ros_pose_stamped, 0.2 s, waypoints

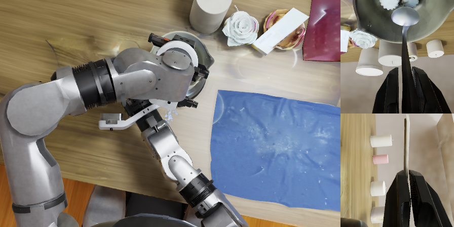R 313 134 122, 73 68 4, 2 -8 100, 3. L 362 22 196, 57 -6 -82, 12 99 1, 13. Camera 141 33 870, 14 -2 -99, 21 -98 5
right_pose: {position: {x: 0.3130, y: 0.1344, z: 0.1221}, orientation: {x: 0.298, y: 0.624, z: 0.672, w: 0.263}}
right_gripper: {position: 0.0030}
left_pose: {position: {x: 0.3622, y: 0.0222, z: 0.1957}, orientation: {x: 0.060, y: 0.952, z: -0.014, w: 0.300}}
left_gripper: {position: 0.0134}

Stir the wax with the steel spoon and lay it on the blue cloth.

right_pose: {position: {x: 0.3132, y: 0.1344, z: 0.1223}, orientation: {x: 0.298, y: 0.624, z: 0.672, w: 0.263}}
right_gripper: {position: 0.0000}
left_pose: {position: {x: 0.3582, y: 0.0071, z: 0.1962}, orientation: {x: 0.057, y: 0.953, z: -0.016, w: 0.298}}
left_gripper: {position: 0.0000}
